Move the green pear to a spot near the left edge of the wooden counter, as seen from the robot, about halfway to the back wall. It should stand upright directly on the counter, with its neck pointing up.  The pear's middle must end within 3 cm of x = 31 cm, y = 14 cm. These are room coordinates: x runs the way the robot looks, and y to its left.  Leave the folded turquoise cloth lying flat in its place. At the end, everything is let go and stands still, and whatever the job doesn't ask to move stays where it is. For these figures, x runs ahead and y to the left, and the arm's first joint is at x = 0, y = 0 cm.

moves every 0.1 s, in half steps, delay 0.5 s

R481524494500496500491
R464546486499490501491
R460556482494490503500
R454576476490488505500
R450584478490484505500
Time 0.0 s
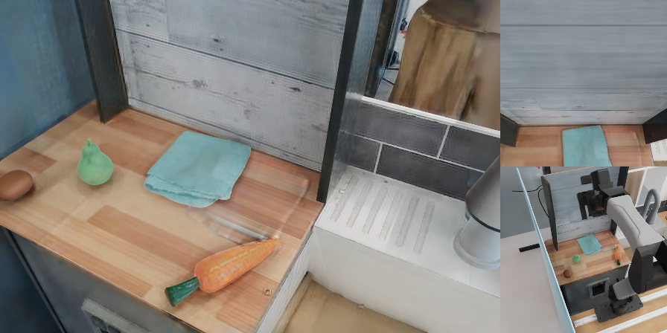C541 R479530344537566565587499451074

R447588472489484503500
R444588472489480503500
R444588472489478503500
R445586471489480503500
R444588472489478503500
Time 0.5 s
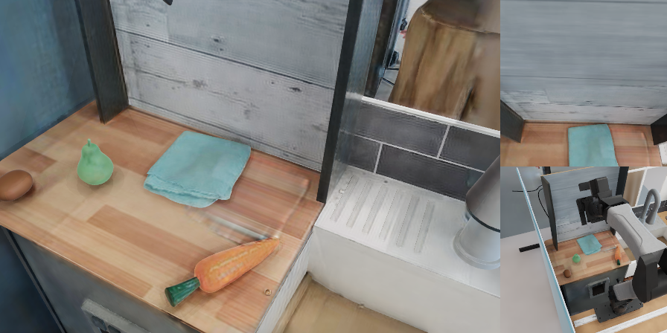C541 R474535342535564568589499455065

R444586472489480503500
R448582471489480503500
R461566475489486503500
R468558479490488502500
R471552481493490502500
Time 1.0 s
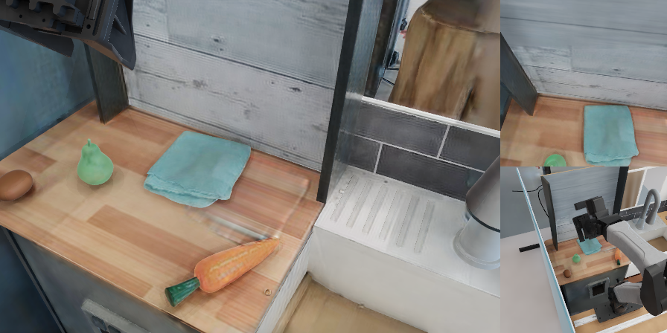C541 R464548339527566570594499465065

R472554477492492500500
R475552477490494502500
R479548478490494502500
R484544479490496502500
R484542479492498500500
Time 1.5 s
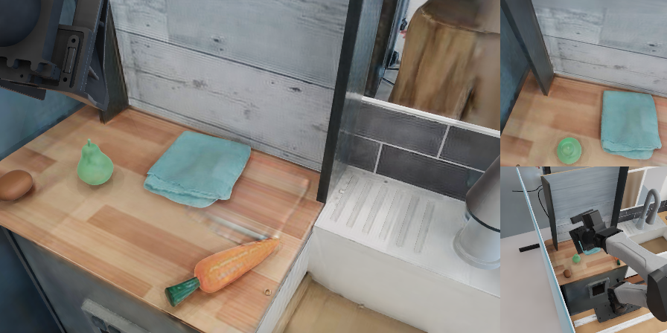C541 R457557336520567571596499473065

R484542479493498502500
R486542479492498500500
R489540479490500502500
R492534482492502500500
R497532483492502500500
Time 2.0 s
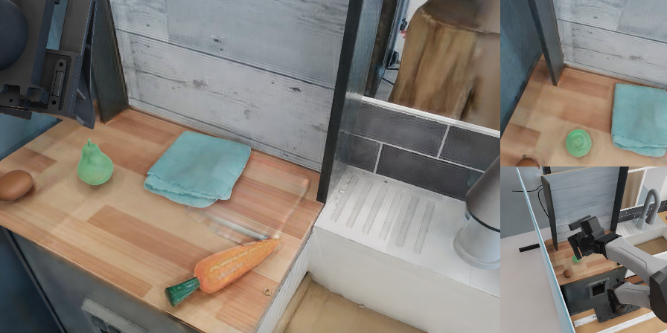C541 R453562335517568572598499478065

R498530482492502500500
R499530480492504500500
R498530482492502500500
R499524486493502502500
R500514492
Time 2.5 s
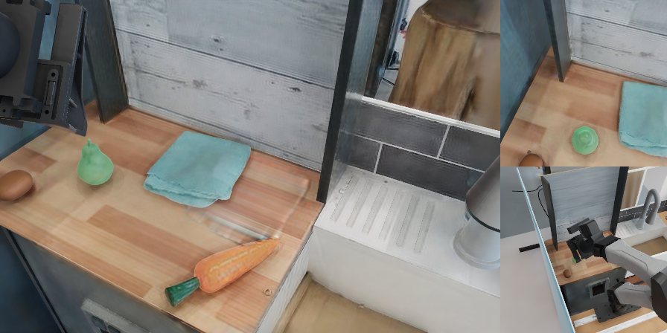C541 R451564335515568572598499481065

R501508496
R500504497
hold
hold
R505524518
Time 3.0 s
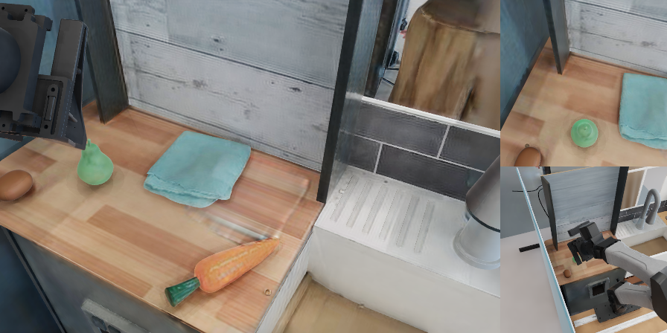C541 R451567333515570570598499480065

R508550535
R507554525
R505564518490500502500
R507560534
R507560537
R505562524493500502500
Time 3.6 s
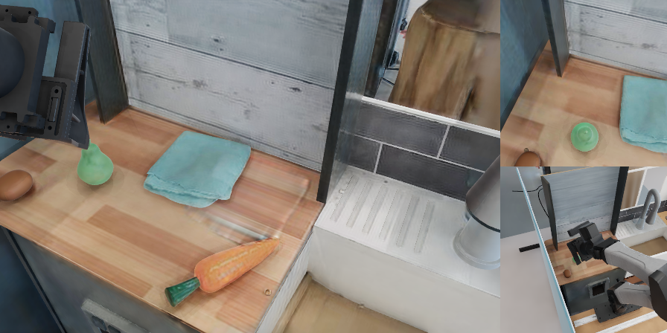C541 R451568335515568572598499480065

R503546517
R503534514
R502520507497500500495
R501510501497500500495
R500504500497500500490
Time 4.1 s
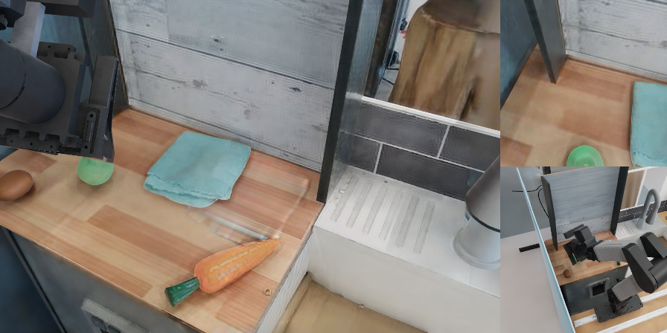C541 R453580343515569571598499480065

R500502500499500499490
R501502501499500499490
R501502501500500500490
R501502501499500501495
R500502500500500500490
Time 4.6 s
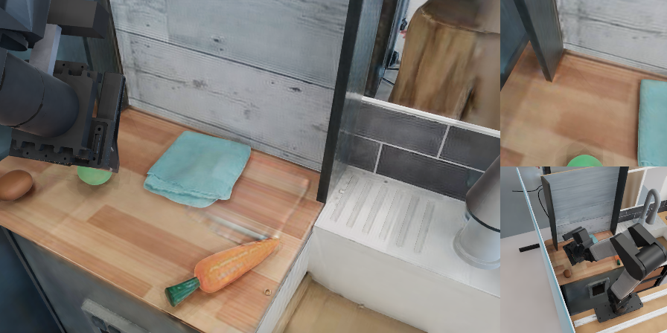C541 R453585345515570570598499480056

R499502501500500500495
R499502501500500500490
R500502500500500500490
R500502500499500501495
R500502500499500501490
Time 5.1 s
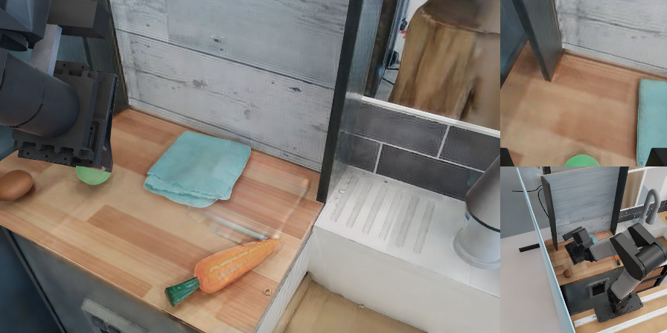C541 R453585345516570570598499479038

R499500499500500500495
R497500500500500500495
R500488503503500500495
R502476504507500498505
R495458517514500497500
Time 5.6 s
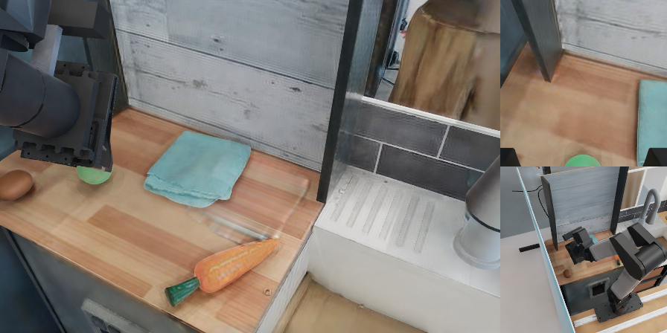C541 R453585346516570570598499479034

R488440527521500495500
R491444527520500496500
R497458521515500498500
R502468515511502497500
R502470515510502498500
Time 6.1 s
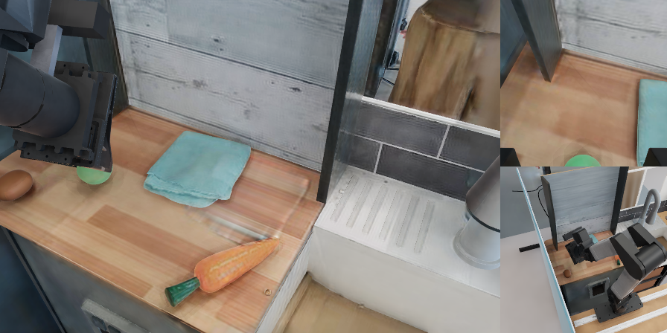C541 R453585345516570570598499479034

R502470515511500497500
R499470516510500498500
R501474514508500497500
R500482511507500498500
R500488508
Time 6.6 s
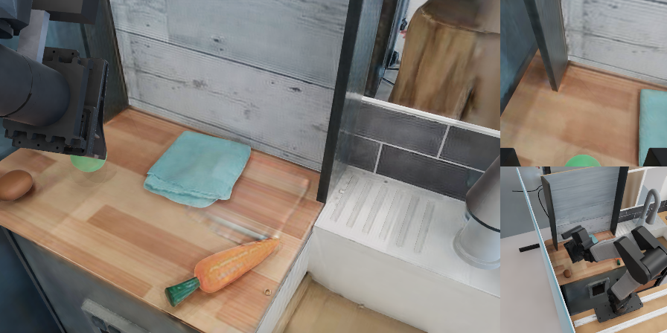C541 R452582347516567573598499479034

R500494506
R502496504
R500496503
hold
hold
